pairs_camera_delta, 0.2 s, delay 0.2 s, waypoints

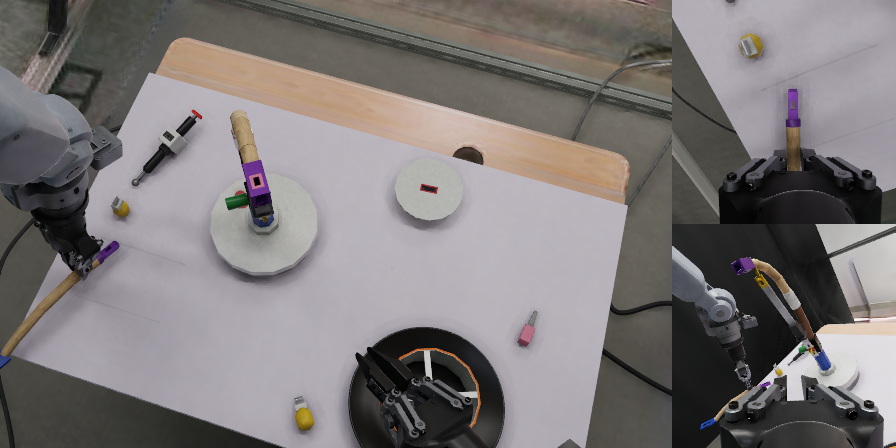R 34 141 742, -62 -56 55, 76 -24 61, 17. L -364 70 997, -16 55 82, 78 58 -24, 15. Camera 983, 0 -39 -92

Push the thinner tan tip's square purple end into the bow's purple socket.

R: position x=-1 y=+0 z=+0 grip=+1 | L: position x=+0 y=-17 z=-54 rotation rx=+3.2 ry=+5.5 rz=+14.1 grip=-15
